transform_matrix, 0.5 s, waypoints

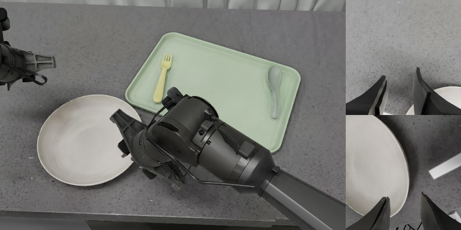R 289 87 103, 28 37 -89, -54 -70 -46, 32. L 442 324 150, 58 14 -80, 20 -98 -2, 29. Camera 12 15 638, 57 2 -82, 4 -100 0
right matrix: 0.794 -0.541 0.276 0.289 -0.608 -0.704 0.368 0.087 -0.005 -0.460 -0.888 0.103; gripper: 0.032
left matrix: 0.786 0.204 0.583 0.442 0.151 -0.979 0.138 0.324 0.599 -0.021 -0.800 0.150; gripper: 0.029

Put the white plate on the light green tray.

right matrix: 0.794 -0.542 0.276 0.300 -0.608 -0.705 0.366 0.108 -0.004 -0.458 -0.889 0.051
left matrix: 0.799 0.218 0.560 0.444 0.176 -0.976 0.129 0.325 0.575 -0.004 -0.818 0.138; gripper: 0.030
